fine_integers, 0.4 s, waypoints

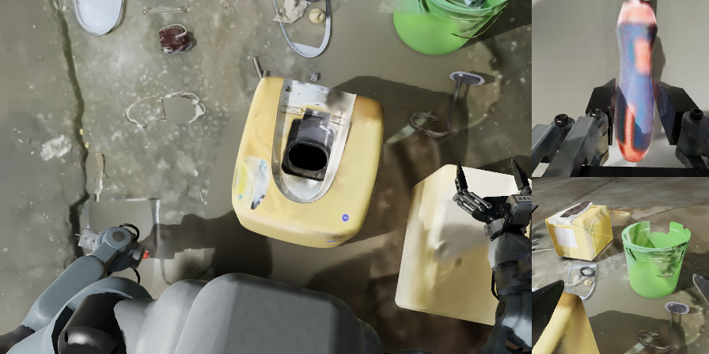R 420 -330 525, 93 27 -26, 28 -96 -3, 101. L 110 409 34, 2 18 -98, 100 -7 0, 30. Camera 104 17 1443, 20 5 -98, 23 -97 0
41969,-32981,52522,-23308,-3019,-17821,10140,11014,40921,3381,-22094,-20540,-2012,2966

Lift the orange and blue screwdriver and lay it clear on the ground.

41969,-32981,52522,-23308,-3019,-17821,10140,11008,40889,2022,-22118,-20517,-2014,0
